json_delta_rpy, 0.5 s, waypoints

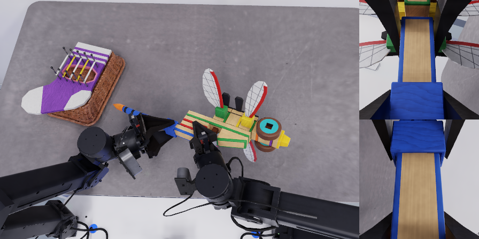R 224 -51 223, 92 31 -26, 21 17 96, 31. L 228 10 212, 32 -94 9, -21 -17 -96, 42. Camera -12 -14 824, 39 1 -92, 3 -100 0

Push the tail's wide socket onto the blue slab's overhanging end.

{"right": {"position": {"x": -0.6, "y": 1.2, "z": -1.5}, "rotation": {"roll": 0.1, "pitch": 0.0, "yaw": 0.1}, "grip": 0.18}, "left": {"position": {"x": -1.6, "y": -0.7, "z": 2.5}, "rotation": {"roll": 0.0, "pitch": -0.3, "yaw": -0.3}, "grip": 0.61}}
